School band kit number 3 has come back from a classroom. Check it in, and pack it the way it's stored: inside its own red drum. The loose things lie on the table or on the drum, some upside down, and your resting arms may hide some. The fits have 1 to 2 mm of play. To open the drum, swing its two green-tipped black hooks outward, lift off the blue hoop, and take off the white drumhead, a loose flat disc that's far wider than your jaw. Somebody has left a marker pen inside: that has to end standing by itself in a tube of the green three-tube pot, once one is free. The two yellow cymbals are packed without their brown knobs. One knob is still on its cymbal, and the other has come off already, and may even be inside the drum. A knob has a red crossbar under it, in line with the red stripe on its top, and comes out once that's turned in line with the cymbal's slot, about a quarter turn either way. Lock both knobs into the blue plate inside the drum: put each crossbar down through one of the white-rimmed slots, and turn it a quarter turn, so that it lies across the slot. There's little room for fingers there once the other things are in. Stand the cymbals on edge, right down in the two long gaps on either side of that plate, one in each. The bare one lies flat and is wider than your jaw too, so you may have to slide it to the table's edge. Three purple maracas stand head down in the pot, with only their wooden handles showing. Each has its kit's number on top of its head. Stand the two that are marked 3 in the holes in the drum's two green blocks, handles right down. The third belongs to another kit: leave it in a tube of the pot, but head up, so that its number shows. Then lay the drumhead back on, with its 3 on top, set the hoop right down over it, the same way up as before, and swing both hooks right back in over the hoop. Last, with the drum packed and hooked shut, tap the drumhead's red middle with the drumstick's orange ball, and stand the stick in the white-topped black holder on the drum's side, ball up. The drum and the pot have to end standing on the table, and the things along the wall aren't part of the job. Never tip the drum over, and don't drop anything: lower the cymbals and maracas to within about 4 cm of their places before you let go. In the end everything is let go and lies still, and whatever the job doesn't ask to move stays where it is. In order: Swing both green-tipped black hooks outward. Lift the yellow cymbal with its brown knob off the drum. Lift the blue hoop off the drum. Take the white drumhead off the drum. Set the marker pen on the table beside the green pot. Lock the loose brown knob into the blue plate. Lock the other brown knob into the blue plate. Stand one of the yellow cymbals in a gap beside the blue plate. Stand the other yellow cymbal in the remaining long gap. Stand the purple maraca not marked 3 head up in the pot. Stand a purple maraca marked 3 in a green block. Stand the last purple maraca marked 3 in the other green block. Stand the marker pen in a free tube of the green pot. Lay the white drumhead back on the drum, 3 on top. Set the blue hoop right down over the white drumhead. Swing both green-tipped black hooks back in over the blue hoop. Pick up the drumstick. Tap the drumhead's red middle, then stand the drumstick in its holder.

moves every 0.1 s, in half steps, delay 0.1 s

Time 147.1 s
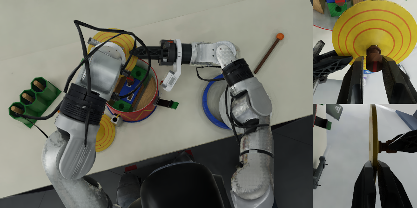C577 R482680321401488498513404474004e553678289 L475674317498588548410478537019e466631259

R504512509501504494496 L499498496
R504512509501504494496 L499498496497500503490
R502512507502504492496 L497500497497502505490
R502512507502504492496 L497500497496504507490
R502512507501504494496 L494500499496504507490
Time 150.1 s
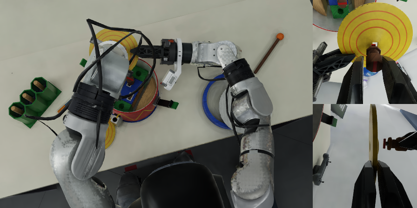C577 R483682323400491500509404472004e553678289 L476673316496589545410477537019e470630259

hold
hold
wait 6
R510502502500502498496
R519504505501506496496
R544508515503514488496
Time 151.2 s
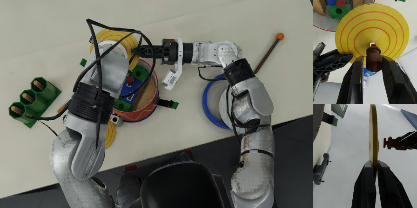C577 R484682323400492501507404472004e555678288 L476673316495589546410476537019e470630259

R561506521504520484496
R572502527505526479496 L501498502500500498490
R572502527504528476496 L503496505
R549496520504520484496 L503496505
R546496523500522484496 L501522515500500492490
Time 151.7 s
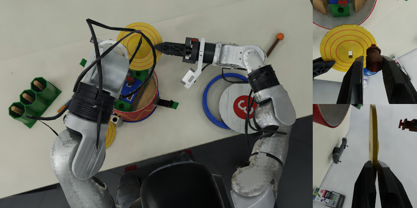C577 R498686328402508517487405471004e566678284 L477673316497589546410478537019e470630259

R551500527499524477496 L497548522501500486490
R558502531498528475496 L503570515496500483490
R547500526497524477496 L512576501492502484490
R539500520496520481496 L516574494489504485490
R537500519494520480496 L518568476486504488490
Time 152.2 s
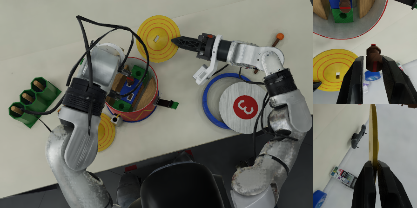C577 R509687333409526532465410475004e573675281 L476685318504591542408487537019e466635262

R535502517494520480496 L522562458481504491490
R536502515493520480496 L528562445477504492490
R524500510495514486496 L521542462483502494490
R529502509495514485496 L522542460482502496490
R533504508494516480496 L523546454482502498490
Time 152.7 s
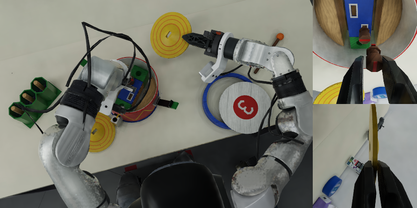C577 R515688335418541541449415484004e576672280 L479697310509595530408496539019e462639263

R535504508493518478496 L525550448480502499490
R539504501492520473496 L520548461484502498490
R546504497491522469496 L515548473488500499490
R557506487490524465496 L511534482494500499490
R559512479486522464496 L509516490
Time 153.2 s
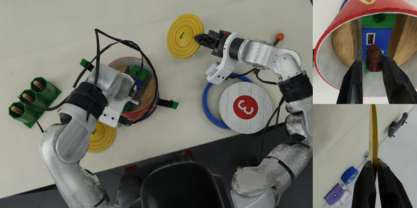C577 R524690335435559548431428495004e580668277 L482706302508598519408500540019e461641264

R557512475487518468496 L507504496
R549512475488516472496 L504504499
R542510477491514479496 L504502499
R533508483494510484496 L504502499
R528508488495508488496
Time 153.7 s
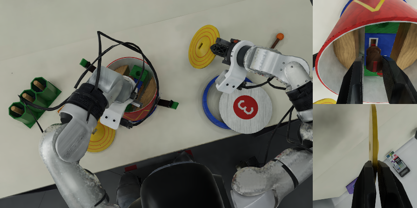C577 R534692330454575548417444508004e584664273 L482708302508598519408500540019e461642264

R525506492497508489496
R525506492496508491496
R522504493498508491496
R522504493498508491496
R522504495498508491496
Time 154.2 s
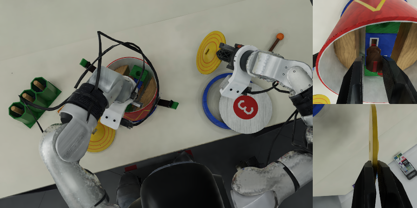C577 R538693327461579547414451512004e585662271 L482708302509598519408501540020e461642264

R519504496498506493496
R516502500499506496496
R514502503
R511502505
R509502506
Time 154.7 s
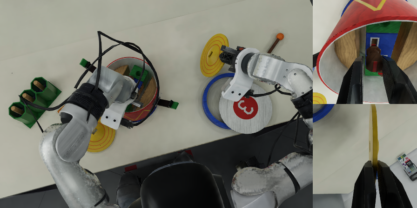C577 R539694325464581547412454513004e586661270 L483708302509598519408501540020e461642264

R509502504
R509502504
R507500504
R505498505
R505498503
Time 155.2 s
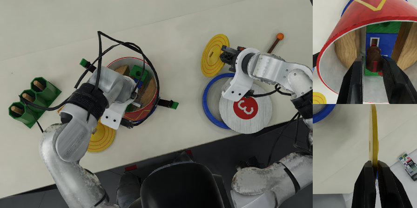C577 R540694325465581547413454515004e586661269 L483708302509598519408501540020e461642264

R503500503
hold
hold
hold
hold
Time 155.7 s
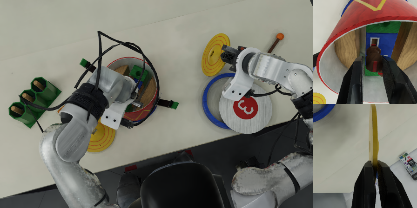C577 R540694326465581547412454515004e586661269 L483708302509598519408501540020e461642264

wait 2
L498502500
L498504500
L498506501500502500490
L496506501
L495506503
L495508503
L495510503
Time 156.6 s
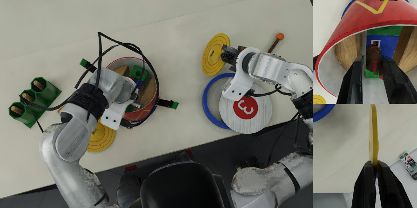C577 R540694326465581547413454515004e586661269 L483709301510598518409501541020e461643264

L496512501
L496512501
L496512501
L498516501
L496518499
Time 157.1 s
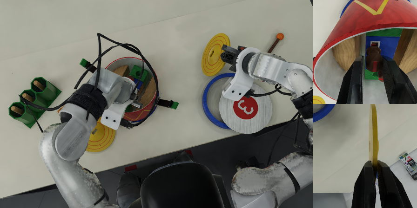C577 R540694326465581547412454515004e586661269 L483710302510598519409502541020e460643265

L497518497
L497516497
L497516497
L497516495
L495516497
L495516497
L497516495
L497516497
L497516495
L497516495
L497516497
L497516497
L495516497
L495512497
L495508497
L495502497
L495498497
L495494497
L495490497
L496490501
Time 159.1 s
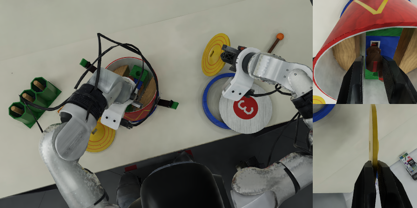C577 R540694326465581547412454515004e586661269 L482710302510598518409502541020e460643265

L495492503
L495496503
L496496501
L496496501
L496496501
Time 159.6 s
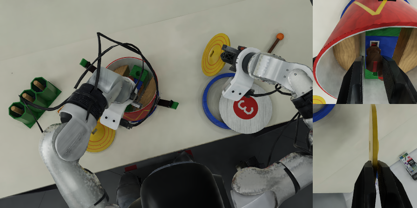C577 R540694326465581547412454515004e586661269 L482709302510598518409501541020e460643264

L496498501
hold
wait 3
L500500500500502500490
hold
L500502500
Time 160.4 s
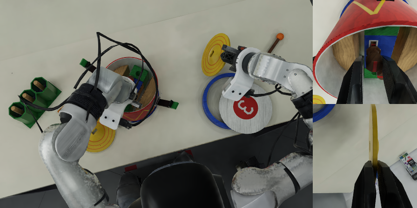C577 R540694326465581547412454515004e586661269 L482709302509598518409501541020e460643264

hold
L500504500
L500506500500502500490
L500508502
L498512501
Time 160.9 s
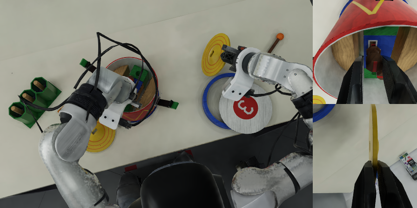C577 R540694326465581547412454515004e586661269 L482709302509598518409501542020e460643264

L498510500
L498510500
L499506498
L499506494
L503506495
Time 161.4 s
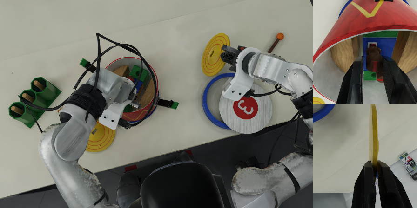C577 R540694326465581547412454515004e586661269 L482710302510598518409501542020e460643264

L507506496
L507504498
L506504499
L503504503
L501504504
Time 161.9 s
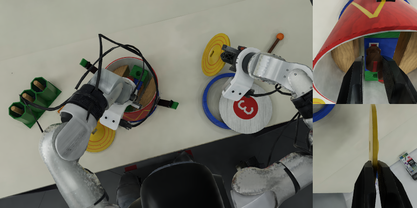C577 R540694326465581547412454515004e586661269 L482711302509598519410500543020e460644265

L497504503
L494504501
L494506501
L497508497
L499512496
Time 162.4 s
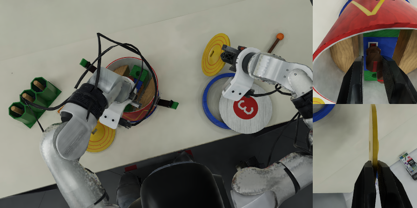C577 R540694326465581547412454515004e586661269 L482711302510598518409501542020e460644265

L501512496
L501510496
L500506498
L500504498
L500504498
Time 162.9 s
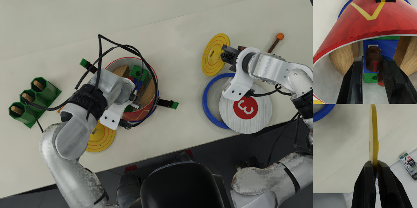C577 R540694326465581547412454515004e586661269 L482712302510598519410501543020e460644265

L500504498
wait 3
L500502498498490500490
L500502498500480500490
L500504498500468500490
L498504500500460500490
L498504500498456500490
L497504497498452500490
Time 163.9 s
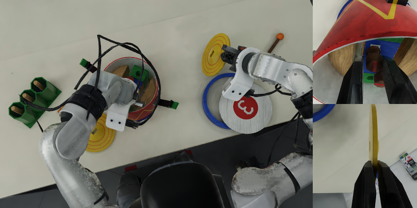C577 R540694326465581547412454515004e586661269 L482712302506598520403501525020e460644265

L497504497498452500490
L497504497498452501490
L495504495498452501490
L495504495498452501490
L496504493498452501490
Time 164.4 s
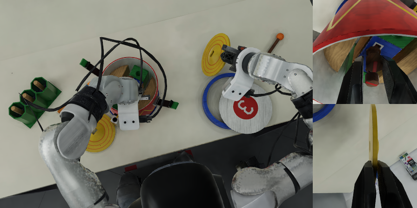C577 R540694326465581547412454515004e586661269 L483712303499598522401502490020e460644265

L493504494498452501490
L494504492498454501490e494508501
L494504492496454501490e496510501
L496502493496454501490
L494502492495452503490
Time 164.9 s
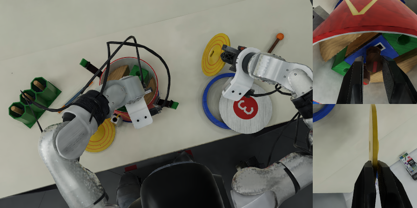C577 R540694326465581547412454515004e586661269 L484712303493598521410502456020e460645265

L496504493497452503490
L496504493498452501490
L494504492496452501490
L494504490496452501490
L494504490495452503490
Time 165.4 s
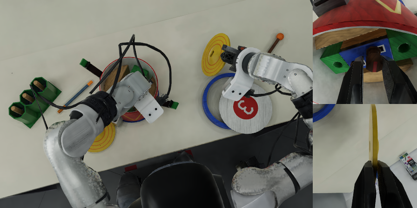C577 R540694326465581547412454515004e586661270 L484712304486598517430502429020e462645266

L494502492496452501490
L494502492496456501490
L494502492496462501490
L495504495498476501490
L495504495498488501490e495510503
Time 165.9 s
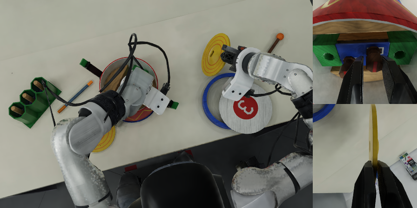C577 R540694326465581547412454515004e586661270 L484712304482598511454501411019e465646267

L495502495
L495502495
L495504495496500501514
L495504495498500501510
L497502495498500501508
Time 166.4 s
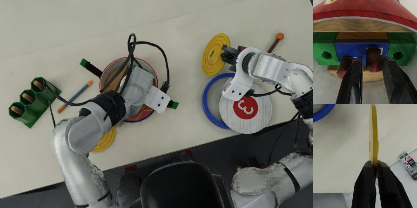C577 R540694326465581547412454515004e586661270 L484713303481598508458499409025e464646268

L502494507
L502492507
L502492507
L503494505
L503498503
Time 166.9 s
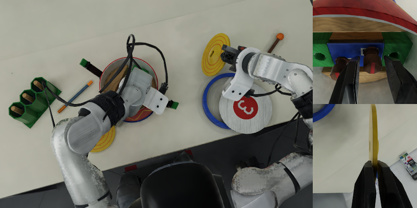C577 R540694326465581547412454515004e586661270 L483713303480598507458498409029e464647267

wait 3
L502484500
L502468499498504500500
L503460495494512499495
L503462488488520497495
L501470488484532496500
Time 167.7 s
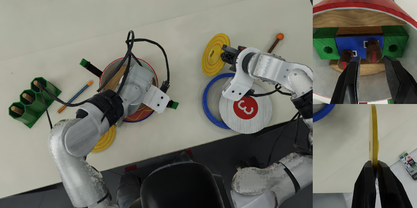C577 R540694326465581547412454515004e586661270 L484707303481598508454498411026e463644266

L499476485482540496500
L495480485483544494500
L492482484485546494500
L483482486487546493500
L479484487490548491500
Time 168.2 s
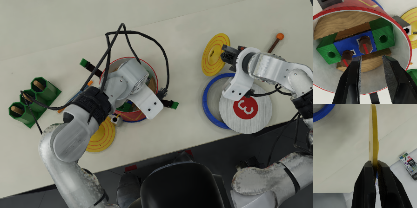C577 R540694326465581547412454515004e586661270 L482702300486599503430492429025e460643264

L474484490494548490500
L471486491496550491500
L468486494502548490500
L466488498505548489500
L466490504511546490500
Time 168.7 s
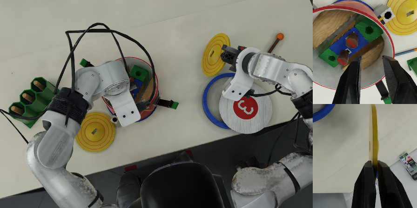C577 R540694326465581547412454515004e586661270 L475698298493600505410496457025e454644261

L467494509514546491500
L470496515522544495500
L471498520526542496500
L475502527529538499500
L478504530531534499500
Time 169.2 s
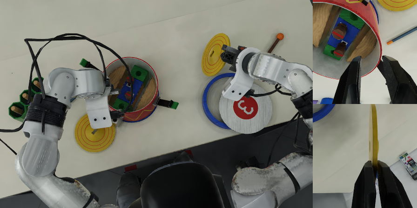C577 R540694326465581547412454515004e586661270 L467697301502598520401505488025e448647258

L491502522522524501500
L497502522520520503500
L501504521520516503500
L499508520520516501500
L502504519518512500500
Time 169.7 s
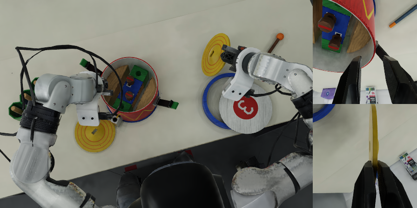C577 R540694326465581547412454515004e586661270 L464698306506593536400504505025e445650255

L504504517516512502500
L504504517516510502500
L502504517516510502500
L505504514512508501500
L504502507508506500500
